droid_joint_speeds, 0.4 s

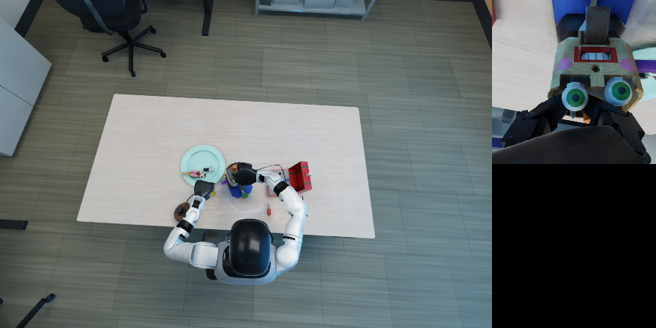R joints -91 -33 94 36 -58 -19 -48, 361 48 146, 57 26 -78, -46 89 -3, 7, tips -8 75 127, -7 88 126, -47 41 57. L joints -12 49 -24 -8 48 14 -2, 264 204 43, 1 0 -100, 92 -39 1, 25, tips 3 67 123, 2 100 128, 45 46 56. Camera 65 16 1132, 32 1 -95, 8 -100 1

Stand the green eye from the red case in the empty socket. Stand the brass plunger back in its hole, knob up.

[-0.20, -0.18, -0.09, -0.21, 0.14, -0.18, 0.18, 0.83, 0.000, -0.002, 0.001, 0.000, 0.000, 0.000, 0.000, 0.000, 0.000, 0.00, 0.00, 0.00, 0.00, 0.00, 0.00, 0.00, 0.67, 0.000, 0.000, 0.000, 0.000, 0.000, 0.000, 0.000, 0.000, 0.000]
